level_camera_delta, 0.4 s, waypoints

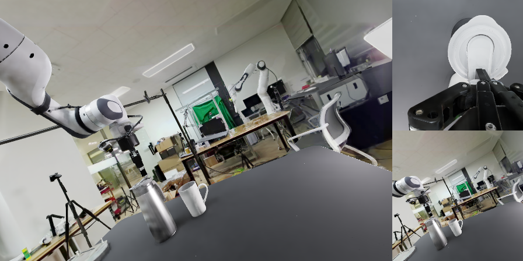R -274 63 645, 0 100 -2, -40 2 92, 0. Camera 328, 0 0 100, 90 44 0

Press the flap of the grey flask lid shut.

R500517499502500499500
